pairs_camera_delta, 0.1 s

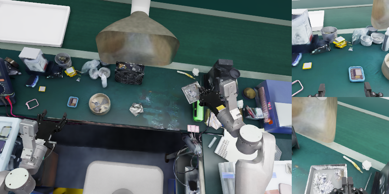R 221 -27 785, -36 -63 69, 92 -38 14, 2. L -353 69 772, 9 -74 67, 99 16 5, 70. Camera 847, 11 -36 -93

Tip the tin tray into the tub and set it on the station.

R: position x=-8 y=+0 z=+1 rotation rx=+0.4 ry=-0.1 rz=-1.5 grip=-2 | L: position x=+0 y=+0 z=+0 grip=+1
